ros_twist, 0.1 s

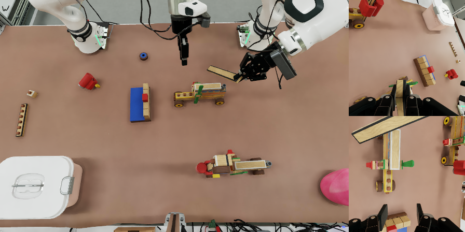R 350 53 312, 44 6 -89, 89 10 45, 51. L 438 267 310, 23 -71 -67, -34 -70 63, 17. Camera 830 28 933, -35 -2 -94, 0 100 -2

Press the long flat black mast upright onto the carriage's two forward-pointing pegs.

right_twist: {linear: {x: 0.011, y: -0.016, z: 0.016}, angular: {x: 0.19, y: 0.33, z: -0.44}}
right_gripper: {position: 0.052}
left_twist: {linear: {x: 0.041, y: -0.114, z: 0.045}, angular: {x: -0.25, y: -0.24, z: 0.06}}
left_gripper: {position: 0.000}
